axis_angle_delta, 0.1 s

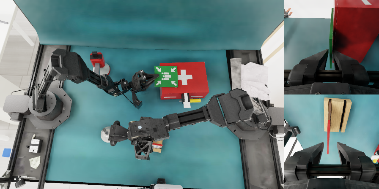R -147 -16 154, -3 -25 -97, 100 -7 -1, 30. L 166 -36 93, 38 -93 1, 1 -1 -100, 5. Camera -254 9 988, 34 2 -94, 5 -100 0

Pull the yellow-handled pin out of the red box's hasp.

right position: 4.7 -4.5 1.5; rotation: 0.26 0.74 0.62 8.1; gripper: 3.0
left position: -0.4 0.5 1.4; rotation: 0.97 0.18 0.15 0.1; gripper: 0.0
